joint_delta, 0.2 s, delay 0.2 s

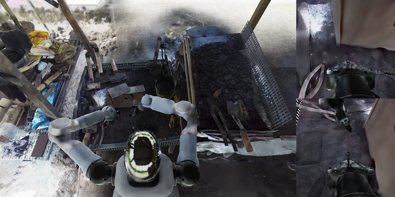R joints -149 -82 89 65 66 -23 -32, 556 119 514, 6 44 -90, 100 0 7, 8. L joints 147 37 -89 -95 -138 13 -40, 568 263 508, 44 -4 -90, 16 -98 12, 12. Camera -143 -20 1816, 56 0 -83, 1 -100 0

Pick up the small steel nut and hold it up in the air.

R537551510517478497453492 L494455483496488534586488
